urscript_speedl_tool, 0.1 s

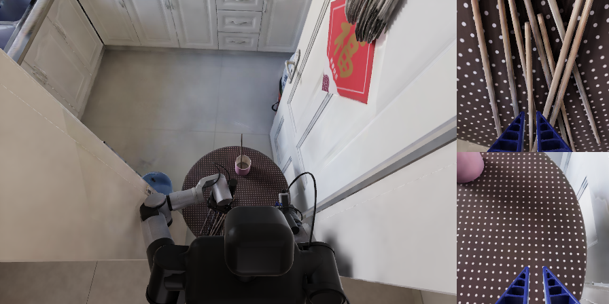R 238 1203 244, -7 74 67, 100 0 9, 16. L -62 1264 208, -6 99 -14, 94 0 -35, 14. Camera 1314, -1 92 39, 100 1 0

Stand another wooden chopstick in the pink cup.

speedl(in_tool([0.000, 0.000, 0.000, 0.00, 0.00, 0.00]), a=5) # right
rq_move(220) # right
speedl(in_tool([-0.036, 0.003, 0.010, -0.04, -0.16, 0.01]), a=5) # left
rq_move(222) # left
